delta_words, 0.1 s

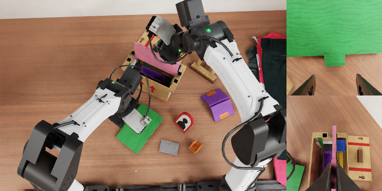R 42 658 410, -56 77 32, 46 -3 89, 7. L -68 834 245, 3 100 6, -61 6 -79, 55. Camera 896, 0 93 36, 100 0 0

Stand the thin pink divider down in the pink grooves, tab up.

R down 10 away 2 tipnear 1 tipright 1 close 7 L right 0 open 1
